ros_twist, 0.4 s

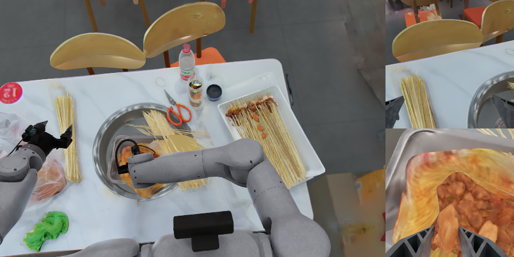R 353 209 50, 34 20 -92, 16 -97 -15, 20. L 457 430 233, 79 -20 -58, -25 -97 -2, 82. Camera 9 17 1285, 35 -2 -94, -10 -100 -1

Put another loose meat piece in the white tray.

right_twist: {linear: {x: -0.022, y: -0.023, z: 0.064}, angular: {x: 0.00, y: 0.00, z: 0.00}}
right_gripper: {position: 0.016}
left_twist: {linear: {x: 0.000, y: 0.000, z: 0.000}, angular: {x: 0.00, y: 0.00, z: 0.00}}
left_gripper: {position: 0.083}
